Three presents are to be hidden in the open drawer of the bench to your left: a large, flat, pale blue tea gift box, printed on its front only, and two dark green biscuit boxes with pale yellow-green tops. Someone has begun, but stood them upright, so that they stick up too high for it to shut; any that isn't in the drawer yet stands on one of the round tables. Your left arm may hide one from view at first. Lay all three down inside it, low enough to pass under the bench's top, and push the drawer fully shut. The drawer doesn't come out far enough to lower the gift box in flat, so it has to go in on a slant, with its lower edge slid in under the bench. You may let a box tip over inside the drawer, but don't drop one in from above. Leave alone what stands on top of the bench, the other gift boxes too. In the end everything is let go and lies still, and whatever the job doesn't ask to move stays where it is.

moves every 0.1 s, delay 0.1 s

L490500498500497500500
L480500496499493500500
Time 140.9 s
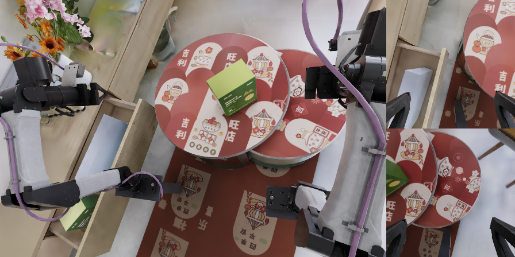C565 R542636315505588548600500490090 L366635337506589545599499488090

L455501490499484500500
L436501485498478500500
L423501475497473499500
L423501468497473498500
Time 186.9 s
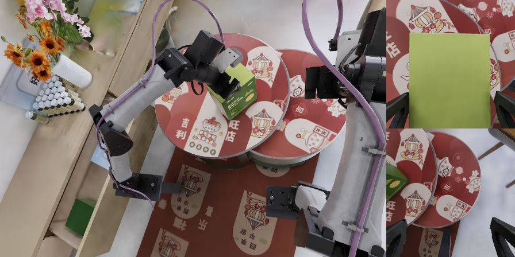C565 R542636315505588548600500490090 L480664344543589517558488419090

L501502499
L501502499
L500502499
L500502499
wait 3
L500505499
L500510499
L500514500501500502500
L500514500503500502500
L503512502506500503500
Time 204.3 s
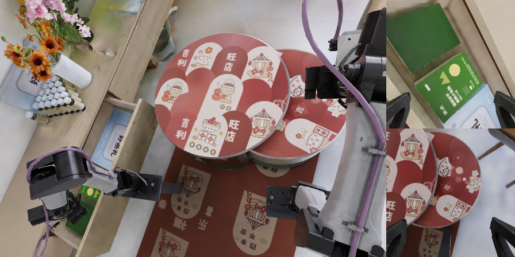C565 R542636315505588548600500490090 L297697239441581505450459576090

L544516497485560489500
L545521494483560492500
L540521493482557496500
L533518492483554500500
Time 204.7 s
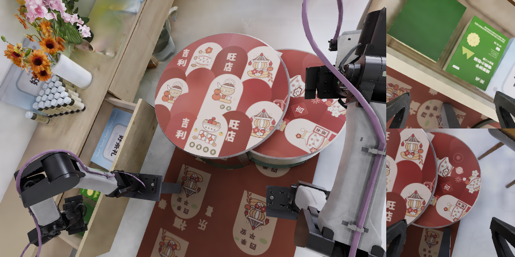C565 R542636315505588548600500490090 L309701234459590515491480598090

L522512494487543502500
L517510497491533501500
L511507503496522501500
L508505506500513500500
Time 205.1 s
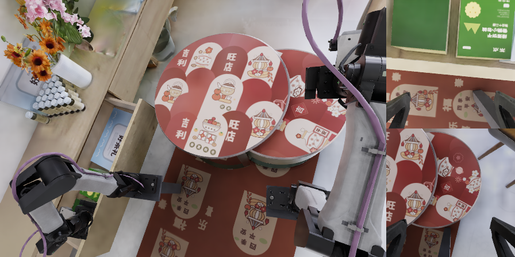C565 R542636315505588548600500490090 L314704230464592514529497596090

L506504507503507499500
L505504508504504499500
L505503508505502499500
L505503508505501499500
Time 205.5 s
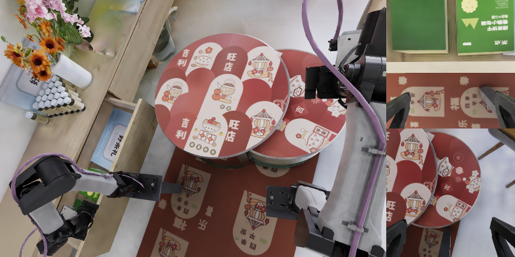C565 R542636315505588548600500490090 L315705230465593514537500593090

L504502508505500499500
L503501507505500500500
L501500506504500500500
L500500504
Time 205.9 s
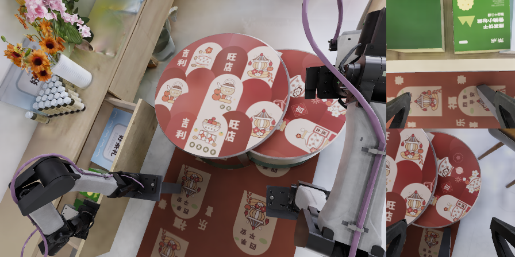C565 R542636315505588548600500490090 L316705231467593516537497593090

L499500503
hold
hold
hold
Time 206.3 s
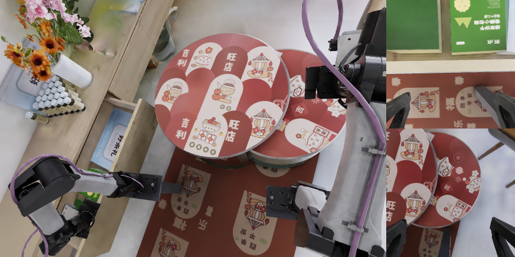C565 R542636315505588548600500490090 L316705232466592518537495593090

hold
L500508500
L501515499500500501500
L502530499
L502540498499500503500
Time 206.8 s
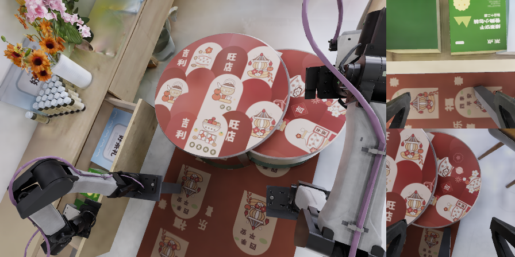C565 R542636315505588548600500490090 L317708233467592520537494593090

L500544495498500505500
L496543492496500507500
L482533491495500509500
L472524494494500510500
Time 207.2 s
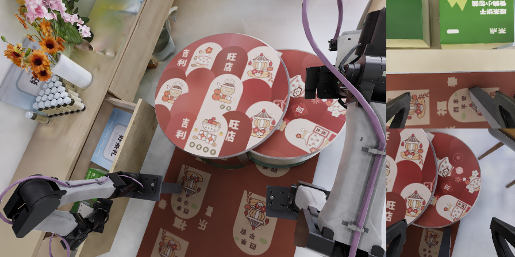C565 R542636315505588548600500490090 L320724236468592524536488592090

L462511497495500510500
L458503503496500509500
L453499507498498509500
L445497510499499511500
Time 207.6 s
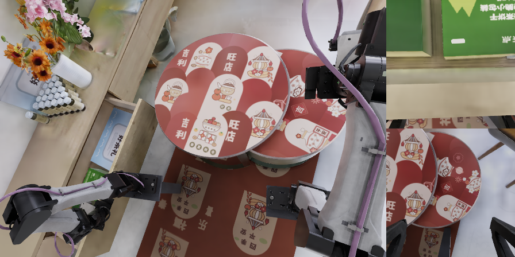C565 R542636315505588548600500490090 L314729237466591522537491593090

L434494512500499514500
L428492512501499516500
L426490512501499516500
L426490512501499517500
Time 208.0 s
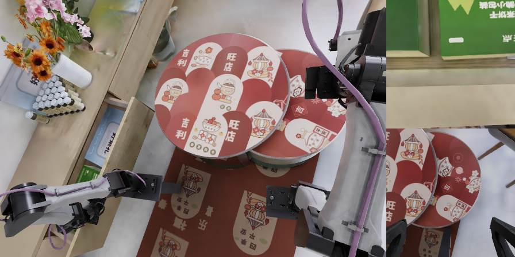C565 R542636315505588548600500490090 L301731243464590523537491592090

L427489513501498517500
L428488513501498517500
L428488514501498516500
L428488514501499516500
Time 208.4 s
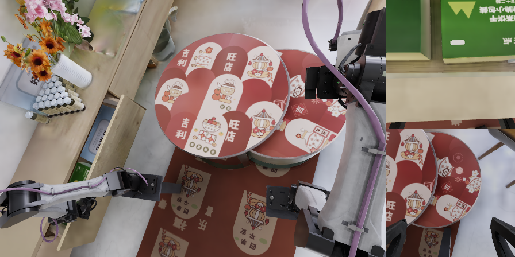C565 R542636315505588548600500490090 L286732248458587525537491592090

L431488513501499516500
L434487512500499516500
L443486509500499515500
L451487506499499513500
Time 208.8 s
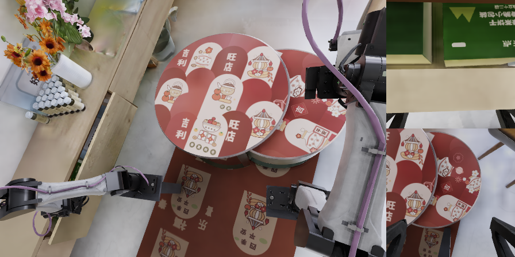C565 R542636315505588548600500490090 L270733253453584527537491592090

L457488505499498512500
L463491505499499510500
L468492504499499508500
L472492503498499508500
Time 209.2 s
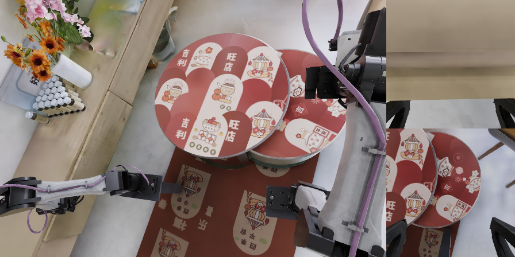C565 R542636315505588548600500490090 L261731255448581528538492592090

L477492501498499507500
L481492500498499507500
L483493499497499506500
L484493498497499506500
